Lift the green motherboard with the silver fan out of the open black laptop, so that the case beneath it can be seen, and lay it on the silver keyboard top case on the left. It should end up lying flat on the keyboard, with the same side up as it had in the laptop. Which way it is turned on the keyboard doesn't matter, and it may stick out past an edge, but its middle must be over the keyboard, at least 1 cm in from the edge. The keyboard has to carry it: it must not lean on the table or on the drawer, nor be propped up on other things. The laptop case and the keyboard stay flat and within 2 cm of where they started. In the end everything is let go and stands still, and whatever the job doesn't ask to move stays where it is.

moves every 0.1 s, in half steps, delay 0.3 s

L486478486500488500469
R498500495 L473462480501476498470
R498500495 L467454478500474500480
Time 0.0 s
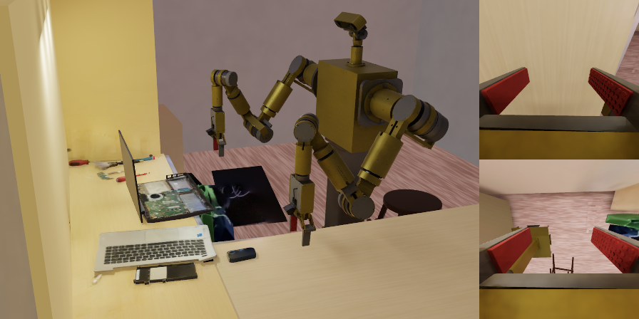C520 R474700822501600498471502596085e513669848 L545698622499600501469499595085e590669625 E500541

L467454478500476500500
L468456476501474498505e471450479
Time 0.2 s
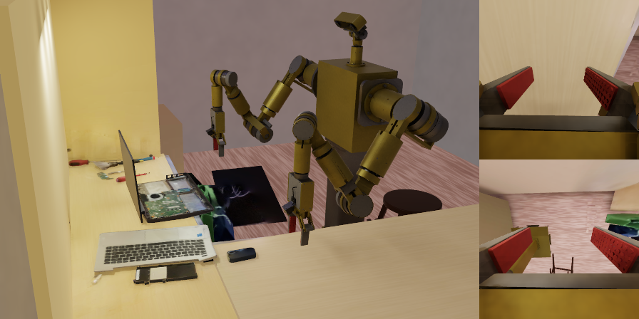C520 R474700822501600498471502596084e512669848 L542694618499600500459499591056e587665625 E500541

L468456476501474498500e474448476
L483476488498488499500
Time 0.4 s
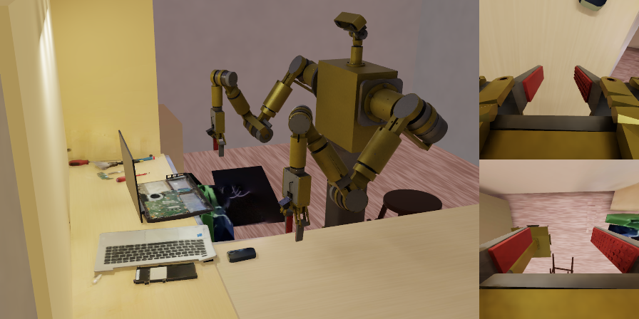C520 R474700822501600498471502596084e512669848 L538688615499600500450500586052e583660623 E500541

L497496501
L502504505
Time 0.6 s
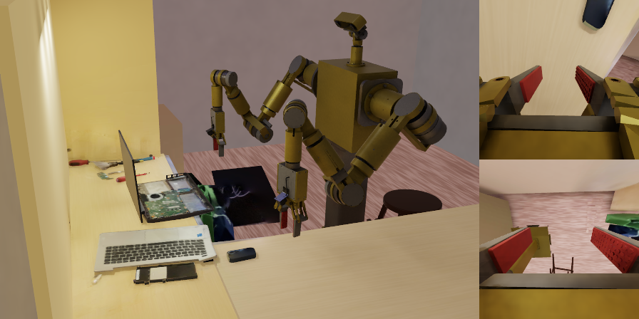C520 R474700822501600498471502596084e513669848 L535683612500600500440500580053e580655622 E500541

L502504505
L500506506
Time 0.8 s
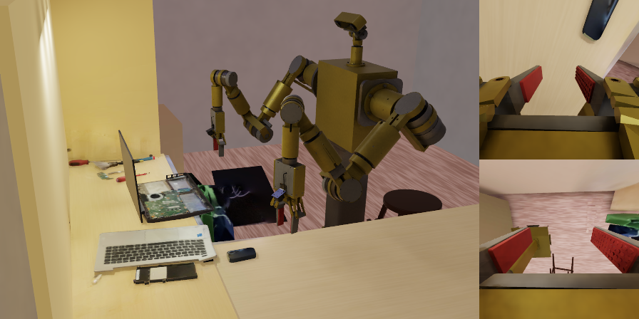C520 R474700823501600498471502596084e513669849 L534682612500600499439500580053e579653621 E500541

L500506506
L501504503
L501502503
hold
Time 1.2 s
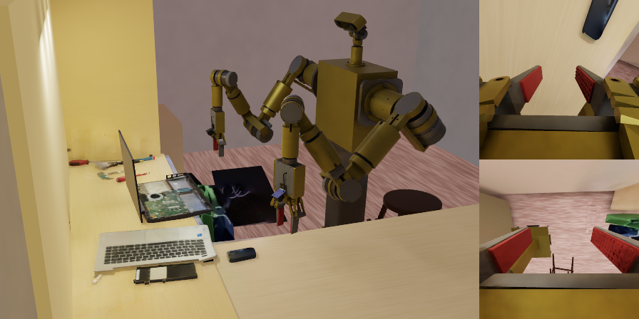C520 R474700822501600498471502596084e513669849 L534682612500600499440500580053e579654621 E500541

hold
B502496497
B504491492
B506487489
B508484487
B508483486
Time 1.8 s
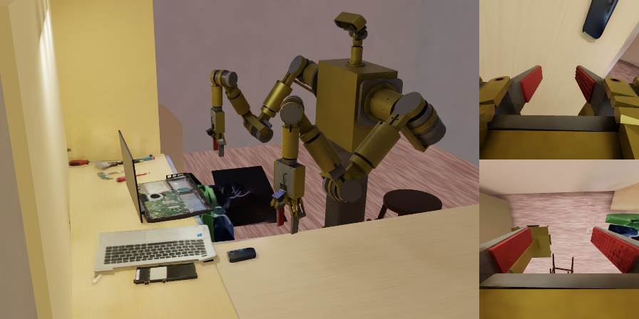C520 R474700823501600498471502596084e513669849 L534683613500600499440500580053e578654622 E500541

B508483486
B508483485
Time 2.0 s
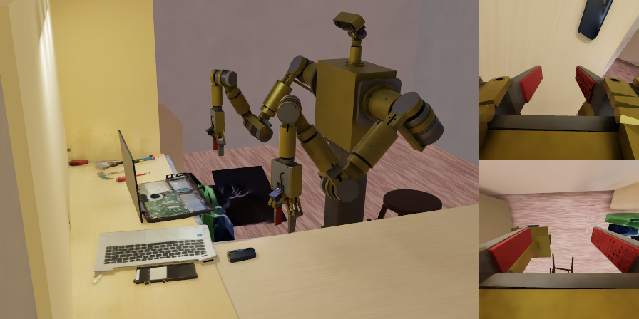C520 R473700825501600498472502596084e512669851 L532683614500600499441500580053e576654623 E500541

B508483485
B509483485
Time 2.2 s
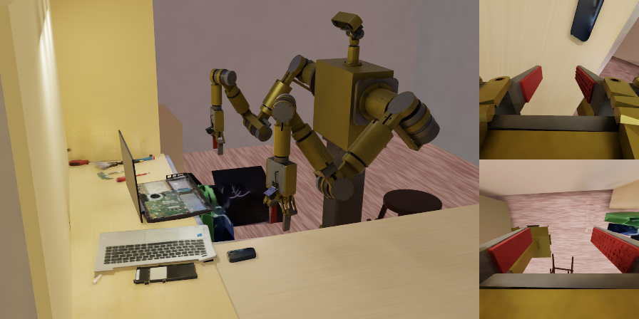C520 R472700830501600498473502596084e512669855 L527683618500600499442500581053e572654626 E500541

B509483485
B509483485
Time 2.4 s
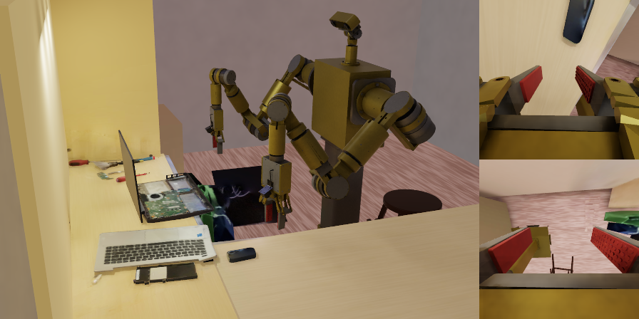C520 R472700834501600498475502597084e512669858 L524683621500600499443500582053e568654628 E500541

B509483485
B508483485
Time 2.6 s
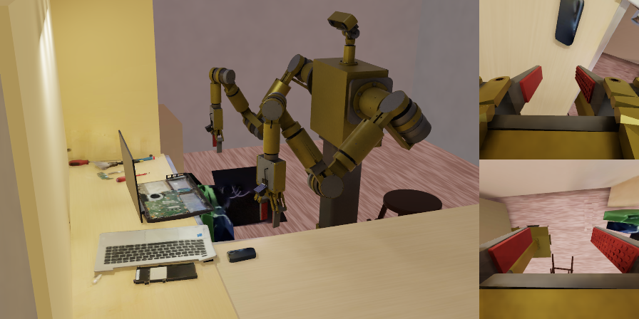C520 R471700837501600498476502597084e512669861 L520683624500600499444500583053e565654630 E500541

B508483485
B508483485
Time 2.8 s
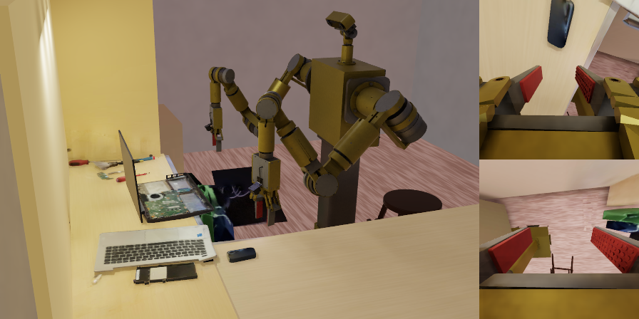C520 R471700841501600498478502597084e511669864 L516683627500600499446500584053e561654633 E500541

B509483485
B509483485
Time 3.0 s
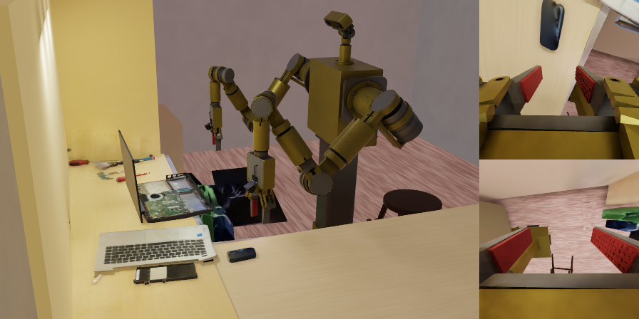C520 R470700845501600498479502598084e511669867 L513683630500600499447500585053e558654635 E500541

B509483485
B509483485
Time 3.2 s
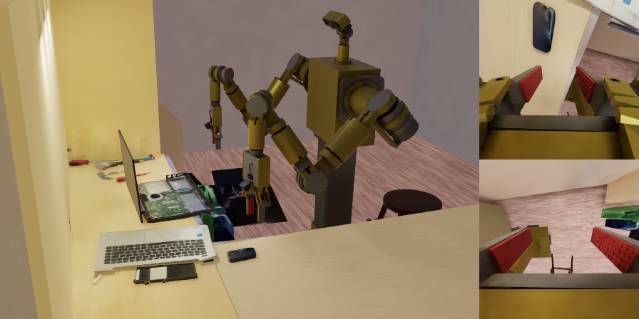C520 R470700849501600498480502598084e511669871 L509683633500600499448500585053e554654638 E500541

B508483485
B508483485
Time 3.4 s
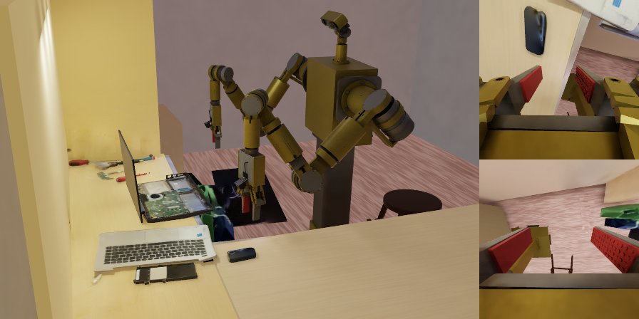C520 R470700852501600498482502598084e511669874 L506683636500600499449500586053e551654640 E500541

B508483485
B509483485
